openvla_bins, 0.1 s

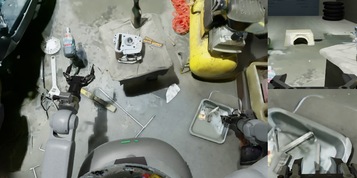R 537 158 1196, -3 -9 100, 100 -8 2, 49. L -237 -115 947, 9 -82 56, 100 8 -5, 97. Camera 1252, 0 -31 -95

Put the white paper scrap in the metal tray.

120 128 125 122 126 114 236 128 128 128 128 128 128 255
